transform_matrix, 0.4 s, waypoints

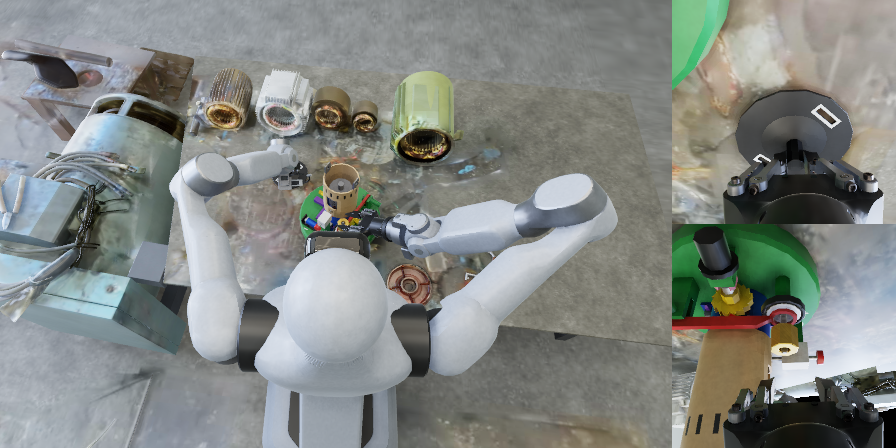R 410 -20 207, 43 69 -58, -84 54 1, 47. L 713 183 29, 48 4 -88, -8 100 0, 18. Camera -170 2 1291, 46 0 -89, 2 -100 1
right matrix: -0.324 -0.840 0.435 0.410 -0.480 0.542 0.690 -0.020 -0.815 0.015 -0.579 0.207; gripper: 0.047
left matrix: -0.874 -0.077 0.480 0.713 -0.067 0.997 0.039 0.183 -0.482 0.002 -0.876 0.029; gripper: 0.018

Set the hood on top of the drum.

right matrix: -0.324 -0.841 0.434 0.410 -0.480 0.542 0.690 -0.020 -0.815 0.015 -0.579 0.207; gripper: 0.046
left matrix: -0.868 -0.080 0.490 0.718 -0.071 0.997 0.037 0.183 -0.491 -0.003 -0.871 0.060; gripper: 0.000
